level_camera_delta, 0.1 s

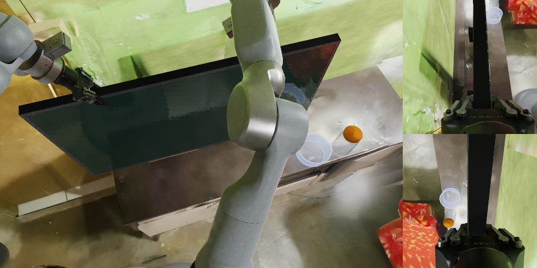R 227 739 631, 41 91 12, -28 0 96, 29. L -273 743 486, 42 90 12, 29 0 -96, 29. Camera 1286, 0 89 45, 100 0 0

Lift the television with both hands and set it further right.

R501502505500499501471 L510498505501500499471
